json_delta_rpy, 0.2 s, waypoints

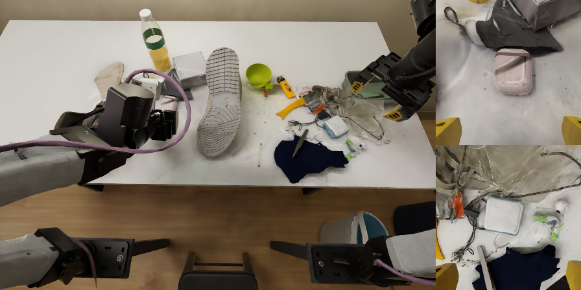R 337 -341 146, 7 -3 -100, -76 -65 -3, 73. L 337 169 76, 74 -6 -67, -9 -100 -2, 69. Camera 57 2 542, 39 1 -92, 2 -100 -1

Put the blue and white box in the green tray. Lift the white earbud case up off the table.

{"right": {"position": {"x": 11.0, "y": 3.4, "z": -20.3}, "rotation": {"roll": 1.6, "pitch": 2.9, "yaw": -8.7}, "grip": 0.76}, "left": {"position": {"x": 13.5, "y": -2.1, "z": -18.1}, "rotation": {"roll": -1.2, "pitch": -2.4, "yaw": 0.4}}}
